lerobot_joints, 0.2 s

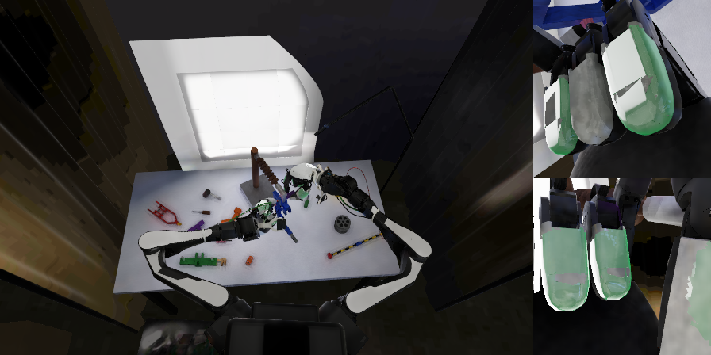R joints 7 -60 62 16 -26 -58, 430 -26 275, -46 78 -43, -85 -52 -2, 17, tips 45 97 72, 49 54 77, 24 79 11, 36 79 -5, 51 78 -21. L joints 1 -58 28 28 70 -147, 402 34 268, 95 -32 2, 1 -1 -100, 0, tips 22 -88 63, 22 -60 66, 16 -78 7, 32 -76 -5, 50 -74 -17. Camera -192 45 1306, 56 2 -83, 3 -100 0
{"right_j1.pos": 6.8, "right_j2.pos": -60.1, "right_j3.pos": 61.8, "right_j4.pos": 15.5, "right_j5.pos": -25.8, "right_j6.pos": -58.0, "right_grip.pos": 18, "right_thumb_x.pos": 45.1, "right_thumb_y.pos": 97.4, "right_thumb_z.pos": 71.7, "right_index_x.pos": 49.1, "right_index_y.pos": 54.3, "right_index_z.pos": 76.7, "right_middle_x.pos": 24.3, "right_middle_y.pos": 78.9, "right_middle_z.pos": 10.7, "right_ring_x.pos": 36.1, "right_ring_y.pos": 79.1, "right_ring_z.pos": -5.5, "right_little_x.pos": 50.8, "right_little_y.pos": 77.7, "right_little_z.pos": -20.7, "left_j1.pos": 0.7, "left_j2.pos": -57.7, "left_j3.pos": 28.0, "left_j4.pos": 27.9, "left_j5.pos": 70.0, "left_j6.pos": -147.3, "left_grip.pos": 0, "left_thumb_x.pos": 21.7, "left_thumb_y.pos": -87.9, "left_thumb_z.pos": 63.1, "left_index_x.pos": 21.5, "left_index_y.pos": -59.8, "left_index_z.pos": 65.6, "left_middle_x.pos": 15.9, "left_middle_y.pos": -77.6, "left_middle_z.pos": 7.0, "left_ring_x.pos": 32.4, "left_ring_y.pos": -76.4, "left_ring_z.pos": -5.2, "left_little_x.pos": 49.6, "left_little_y.pos": -74.3, "left_little_z.pos": -17.5}

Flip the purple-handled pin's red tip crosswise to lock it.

{"right_j1.pos": 6.8, "right_j2.pos": -60.1, "right_j3.pos": 61.8, "right_j4.pos": 15.5, "right_j5.pos": -25.8, "right_j6.pos": -58.0, "right_grip.pos": 0, "right_thumb_x.pos": 45.1, "right_thumb_y.pos": 97.4, "right_thumb_z.pos": 71.7, "right_index_x.pos": 49.2, "right_index_y.pos": 53.9, "right_index_z.pos": 76.9, "right_middle_x.pos": 24.3, "right_middle_y.pos": 78.9, "right_middle_z.pos": 10.7, "right_ring_x.pos": 36.1, "right_ring_y.pos": 79.1, "right_ring_z.pos": -5.4, "right_little_x.pos": 50.8, "right_little_y.pos": 77.7, "right_little_z.pos": -20.7, "left_j1.pos": 0.6, "left_j2.pos": -59.0, "left_j3.pos": 29.9, "left_j4.pos": 27.7, "left_j5.pos": 69.7, "left_j6.pos": -147.2, "left_grip.pos": 0, "left_thumb_x.pos": 21.7, "left_thumb_y.pos": -87.9, "left_thumb_z.pos": 63.1, "left_index_x.pos": 21.5, "left_index_y.pos": -59.8, "left_index_z.pos": 65.7, "left_middle_x.pos": 15.9, "left_middle_y.pos": -77.6, "left_middle_z.pos": 7.0, "left_ring_x.pos": 32.4, "left_ring_y.pos": -76.4, "left_ring_z.pos": -5.2, "left_little_x.pos": 49.6, "left_little_y.pos": -74.3, "left_little_z.pos": -17.5}
